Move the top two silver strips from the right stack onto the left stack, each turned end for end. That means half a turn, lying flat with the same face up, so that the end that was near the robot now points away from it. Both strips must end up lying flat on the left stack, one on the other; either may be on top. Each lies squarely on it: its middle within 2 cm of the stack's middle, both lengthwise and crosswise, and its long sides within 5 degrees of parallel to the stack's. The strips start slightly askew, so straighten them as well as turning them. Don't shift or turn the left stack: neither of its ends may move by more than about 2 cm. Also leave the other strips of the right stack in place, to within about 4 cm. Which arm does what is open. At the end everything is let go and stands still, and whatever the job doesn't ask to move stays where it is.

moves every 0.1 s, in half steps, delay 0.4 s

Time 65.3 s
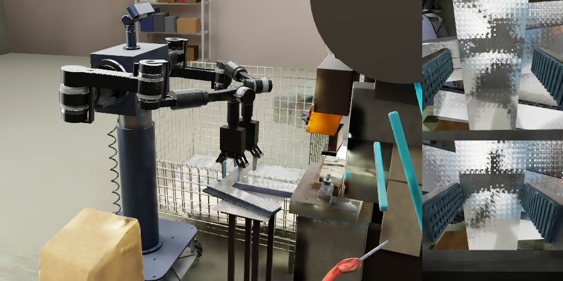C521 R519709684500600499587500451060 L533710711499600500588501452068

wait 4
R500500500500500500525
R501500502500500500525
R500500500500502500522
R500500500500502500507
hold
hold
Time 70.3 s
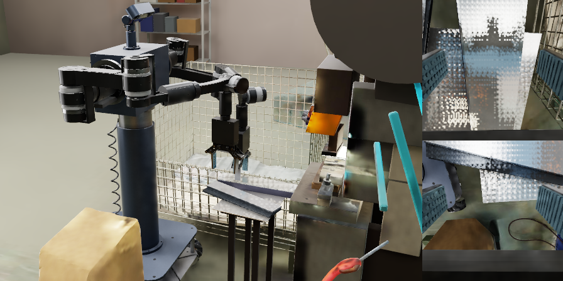C521 R511696668500600500587500451083 L530717709502600506538494592084

L496440512
L496470508
L499492503
hold
hold
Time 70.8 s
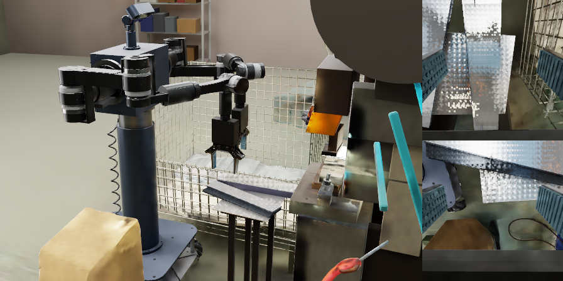C521 R511696668500600500587500451083 L528694713502600506538494592084

hold
hold
hold
hold
hold
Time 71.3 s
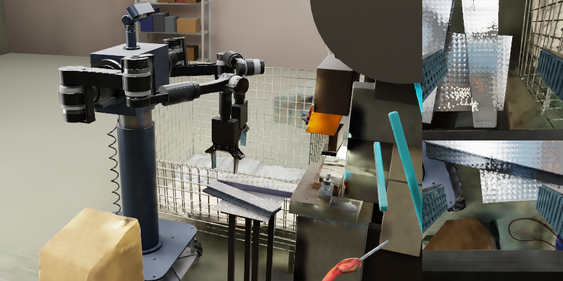C521 R511696668500600500587500451083 L527692713503600506538494592084

hold
hold
hold
hold
hold
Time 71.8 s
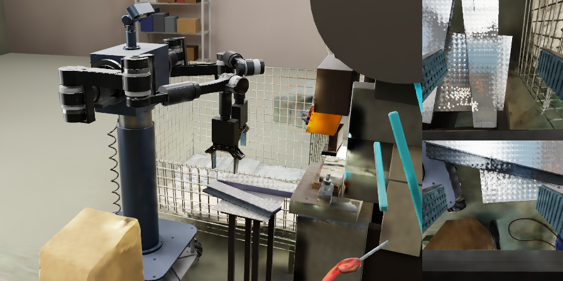C521 R511696668500600500587500451083 L527692713503600506538494592084

hold
hold
hold
hold
hold
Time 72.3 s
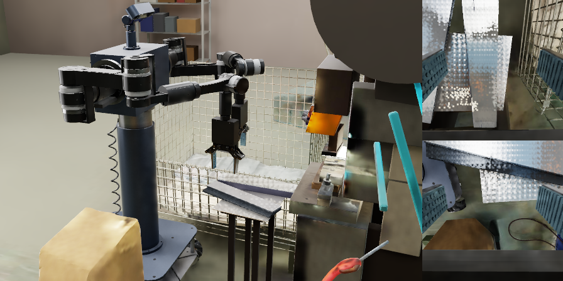C521 R511696668500600500587500451083 L527692713503600506538494592084

done
